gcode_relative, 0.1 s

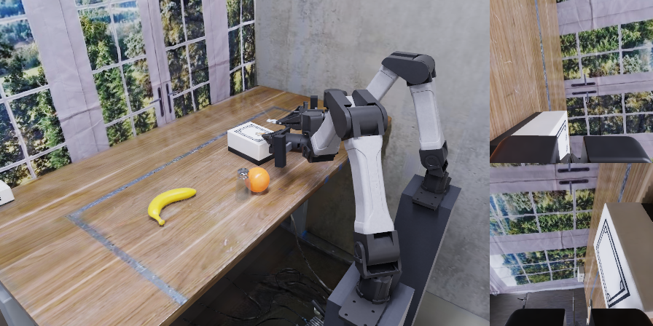R 481 -118 144, 89 45 -7, -7 -2 -100, 0. L 490 -50 119, 98 16 -13, 15 -10 98, 0. Camera -117 853 641, 53 -69 -50, -79 -61 0

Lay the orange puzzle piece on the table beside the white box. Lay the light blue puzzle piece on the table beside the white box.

T1 G91 G1 X1.4 Y-7.3 Z-2.6 A-1.0 B2.5 C-0.4 S0.0
T2 G91 G1 X5.0 Y3.7 Z2.0 A0.3 B3.0 C-1.8 S0.0
